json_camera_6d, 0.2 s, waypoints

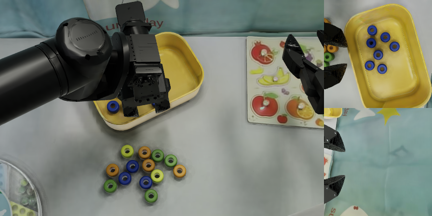R 261 -130 733, -15 -73 66, 99 -15 6, 49. L -31 7 831, 1 33 94, 98 -18 5, 34. Camera 859, 0 -37 -93
{"right": {"position": [0.261, -0.130, 0.733], "rotation": [-0.056, -0.663, -0.746, 0.988, -0.146, 0.056], "gripper": 0.049}, "left": {"position": [-0.031, 0.007, 0.831], "rotation": [-0.188, -0.927, 0.324, 0.982, -0.182, 0.050], "gripper": 0.034}}

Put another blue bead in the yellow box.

{"right": {"position": [0.261, -0.130, 0.733], "rotation": [-0.056, -0.664, -0.746, 0.988, -0.147, 0.056], "gripper": 0.050}, "left": {"position": [-0.040, 0.030, 0.832], "rotation": [-0.040, -0.949, 0.314, 0.999, -0.043, -0.004], "gripper": 0.034}}
